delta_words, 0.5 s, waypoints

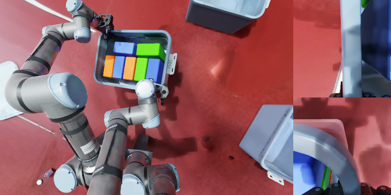R -23 816 14, 4 100 -1, -15 0 -99, 16. L -265 909 393, 36 93 -6, -16 0 -99, 16. Camera 1190, -6 100 -4, 100 6 0

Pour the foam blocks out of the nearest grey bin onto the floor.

R right 8 up 31 away 28 tipnear 1 ccw 5 tipright 5 close 16 L left 19 away 2 tipnear 1 ccw 6 tipright 5 close 16
